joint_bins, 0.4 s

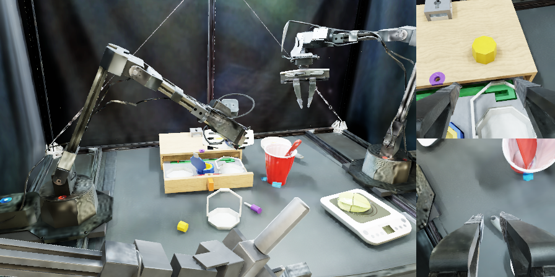R joints -55 -5 13 26 103 -114, 153 -248 226, -51 13 -85, 45 88 -13, 15. L joints -1 27 10 70 69 -121, 177 15 103, 88 -12 -46, -14 -99 -2, 54. Camera -745 287 525, 90 -21 -39, -23 -97 1

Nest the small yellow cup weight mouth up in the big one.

128 128 128 128 128 128 62 131 132 127 133 126 124 216
